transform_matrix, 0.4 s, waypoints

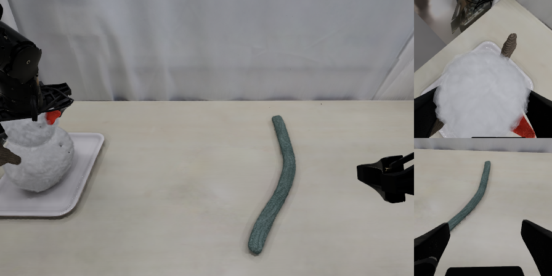R 250 -287 226, 72 12 -68, 16 -99 0, 93. L 439 354 152, 35 38 -86, 72 -69 -1, 99. Camera 5 -3 494, 75 -3 -66, -1 -100 3
right matrix: 0.670 0.160 0.725 0.250 0.106 -0.987 0.119 -0.287 0.735 -0.003 -0.678 0.226; gripper: 0.093
left matrix: 0.601 0.719 0.350 0.439 0.612 -0.695 0.378 0.354 0.515 -0.013 -0.857 0.152; gripper: 0.099

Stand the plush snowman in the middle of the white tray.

right matrix: 0.670 0.160 0.725 0.250 0.108 -0.987 0.119 -0.286 0.734 -0.002 -0.679 0.226; gripper: 0.092
left matrix: 0.615 0.680 0.399 0.400 0.567 -0.733 0.376 0.326 0.548 -0.005 -0.837 0.216; gripper: 0.100
